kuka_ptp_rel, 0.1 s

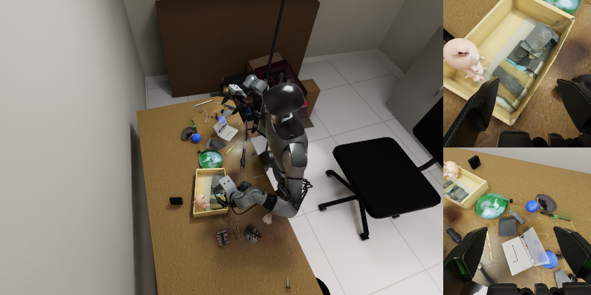R joints 9 -37 -68 -50 15 74 85, 176 -271 195, 74 35 -57, 41 -91 -3, 82. L joints -27 53 -6 -23 -10 54 -65, 265 131 77, 26 -61 -75, -91 -42 3, 70. Camera 378 626 1079, -11 -59 -80, -98 17 1

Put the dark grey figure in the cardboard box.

L: PTP_REL {A1 1.30, A2 1.59, A3 -0.96, A4 -2.05, A5 -0.24, A6 -5.52, A7 -3.85}
L: GRIP(81.7)
